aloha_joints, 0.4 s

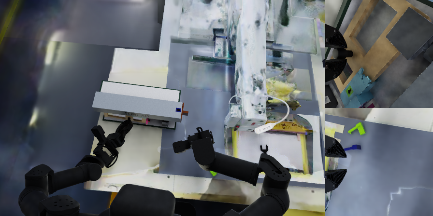R joints -61 -49 94 -118 38 58 84, 390 -239 136, 9 -25 -97, 95 30 1, 22. L joints -30 47 -84 -87 100 -34 6, 500 164 72, 85 -34 -39, -3 -78 63, 20. Camera 62 -41 1441, 37 2 -93, 9 -100 1
[-0.525, 0.815, -1.474, -1.513, 1.738, -0.591, 0.108, 0.19, -1.066, -0.849, 1.648, -2.053, 0.666, 1.019, 1.470, 0.21]

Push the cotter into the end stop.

[-0.525, 0.815, -1.474, -1.513, 1.738, -0.591, 0.108, 0.00, -0.942, -0.800, 1.855, -1.972, 0.871, 1.111, 1.352, 0.19]
